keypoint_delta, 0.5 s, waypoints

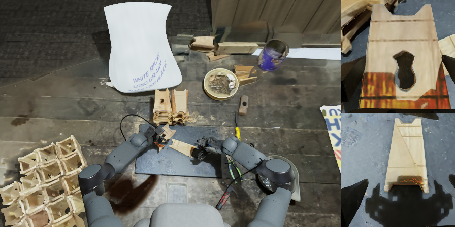R 128 1456 466, -59 78 20, 31 -1 95, 101. L -59 1464 560, 44 79 44, 73 -3 -69, 91. Camera 1548, -1 90 44, 100 1 0

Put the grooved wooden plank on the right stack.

R474529511499500496504501504 L503433494483500524502498490
